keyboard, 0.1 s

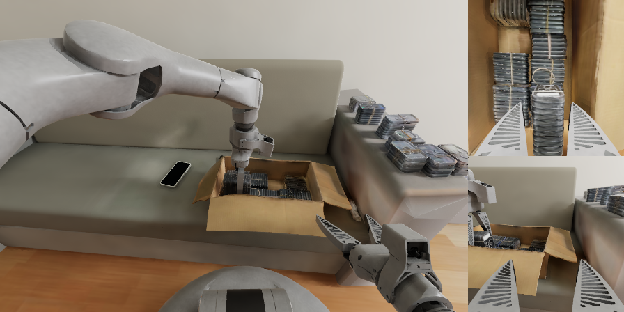R 290 450 297, 1 38 92, 100 -2 0, 119. L 22 515 498, -3 100 0, -10 0 -100, 88. Base. Camera 629, 0 61 79, 100 1 0

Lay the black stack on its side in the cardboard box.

R> x1 L> r7 z2
